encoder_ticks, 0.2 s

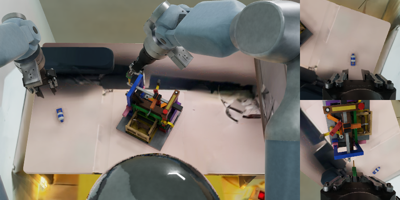R joints 55 83 -125 76 -51 21 23, 577 2 214, 13 40 -91, -75 63 18, 9. L joints -57 -76 140 -73 -5 -40 17, 554 256 177, 0 -1 -100, -20 98 -1, 33. Camera 5 8 1215, 43 -5 -90, -11 -99 0
2678,2996,626,2911,1467,2293,2308,9,1396,1179,3636,1219,1997,1594,2244,33

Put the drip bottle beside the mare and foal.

2673,2980,677,2927,1411,2318,2253,0,1446,1203,3592,1241,2014,1611,2274,34
